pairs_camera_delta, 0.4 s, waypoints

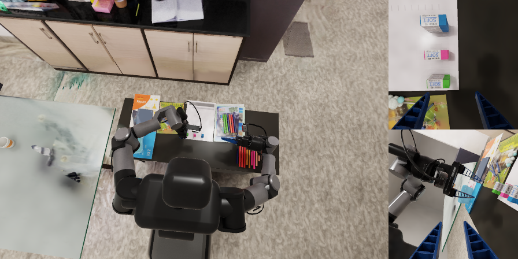R 180 58 1092, -98 -18 9, 10 -7 99, 29. L -53 22 1192, 25 31 92, -11 95 -29, 59. Camera 1266, 1 -30 -95

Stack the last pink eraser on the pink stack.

done
